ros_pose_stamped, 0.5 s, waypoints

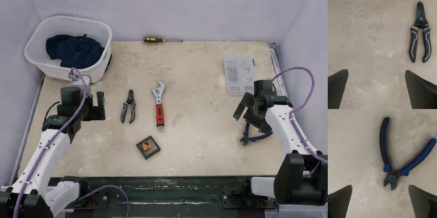R 263 -327 98, 36 -19 -91, -52 -85 -3, 87. L 298 280 146, 76 -4 -65, -4 -100 1, 87. Camera -162 15 962, 49 -1 -87, -1 -100 1
right_pose: {position: {x: 0.2633, y: -0.3274, z: 0.0982}, orientation: {x: 0.942, y: -0.266, z: 0.202, w: 0.042}}
right_gripper: {position: 0.0870}
left_pose: {position: {x: 0.2978, y: 0.2804, z: 0.1455}, orientation: {x: 0.909, y: -0.015, z: 0.417, w: 0.014}}
left_gripper: {position: 0.0872}

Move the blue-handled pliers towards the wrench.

right_pose: {position: {x: 0.2545, y: -0.3563, z: 0.0774}, orientation: {x: 0.897, y: -0.401, z: 0.167, w: 0.082}}
right_gripper: {position: 0.0880}
left_pose: {position: {x: 0.2735, y: 0.3112, z: 0.1476}, orientation: {x: 0.887, y: -0.068, z: 0.455, w: 0.036}}
left_gripper: {position: 0.0878}
